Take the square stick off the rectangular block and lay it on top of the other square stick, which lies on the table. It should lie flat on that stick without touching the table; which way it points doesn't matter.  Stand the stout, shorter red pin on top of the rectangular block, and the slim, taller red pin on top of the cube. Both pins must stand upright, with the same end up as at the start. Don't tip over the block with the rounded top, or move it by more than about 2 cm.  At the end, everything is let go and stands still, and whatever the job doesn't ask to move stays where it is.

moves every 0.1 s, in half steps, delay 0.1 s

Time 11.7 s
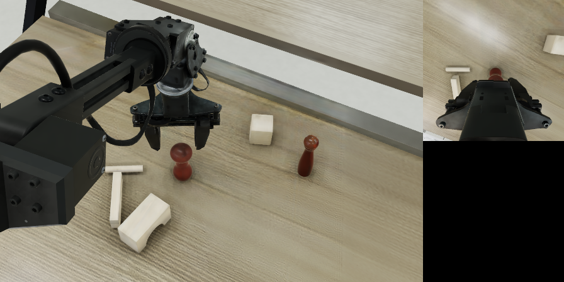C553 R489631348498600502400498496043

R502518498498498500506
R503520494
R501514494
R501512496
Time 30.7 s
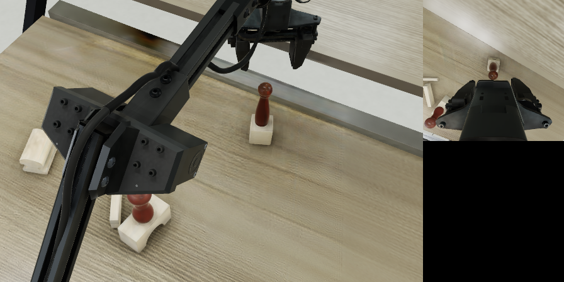C553 R516613363499600501400499494050

done
